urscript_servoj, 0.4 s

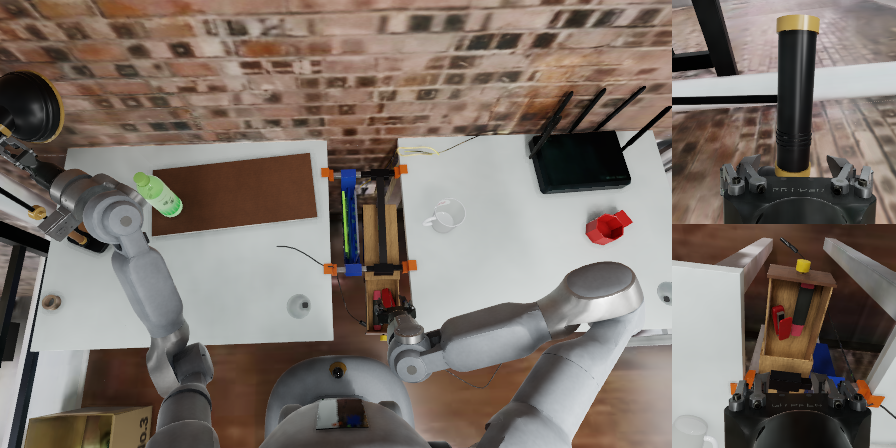R joints 10 46 -98 135 -70 -16 -76, 310 -144 51, 50 2 -87, -9 100 -3, 50. L joints 41 -70 -47 -99 -66 -27 -52, 586 643 438, 54 84 -3, 10 -3 99, 80. Camera 168 5 1148, 31 -1 -95, -4 -100 0
servoj([0.1744, 0.8064, -1.7098, 2.3629, -1.2260, -0.2761, -1.3215]) # right
rq_move(130) # right
servoj([0.7206, -1.2216, -0.8205, -1.7329, -1.1566, -0.4667, -0.9160]) # left
rq_move(56) # left

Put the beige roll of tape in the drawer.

rq_move(129) # right
servoj([0.7418, -1.2442, -0.8141, -1.7893, -1.1260, -0.4629, -0.9480]) # left
rq_move(55) # left
